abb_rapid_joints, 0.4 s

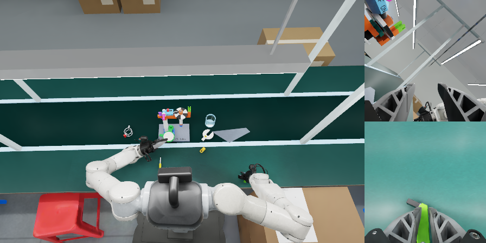R joints 14 23 -63 -107 73 15 -4, 227 -440 21, 47 6 -88, -1 -100 -7, 12. L joints 40 -42 10 -69 -118 -10 -81, 387 73 233, 18 -90 39, -70 16 69, 31. Camera -152 -30 1395, 50 0 -86, -2 -100 -1
T_ROB_R: MoveAbsJ [14.1,22.6,-63.1,-106.7,73.4,14.8,-4.0], vmax, fine, tool0;
T_ROB_R: g_MoveTo 11.9;
T_ROB_L: MoveAbsJ [40.1,-42.3,10.0,-68.9,-118.2,-10.3,-80.8], vmax, fine, tool0;
T_ROB_L: g_MoveTo 31.0;

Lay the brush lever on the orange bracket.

T_ROB_R: MoveAbsJ [7.3,30.6,-48.5,-115.7,70.6,18.5,5.7], vmax, fine, tool0;
T_ROB_R: g_MoveTo 0.0;
T_ROB_L: MoveAbsJ [38.3,-44.1,9.5,-72.8,-117.9,-11.2,-75.6], vmax, fine, tool0;
T_ROB_L: g_MoveTo 31.3;
